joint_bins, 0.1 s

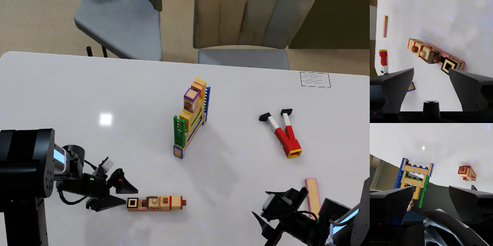R joints -26 104 14 34 -53 -71, 270 -227 146, 64 57 -52, -75 62 -24, 60. L joints 1 137 65 -22 53 -7, 324 126 82, -5 -76 -64, -24 63 -73, 59. Camera 6 -11 1023, 50 -2 -86, -4 -100 1

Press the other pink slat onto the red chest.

121 133 128 132 131 134 181 130 129 130 124 129 154 181
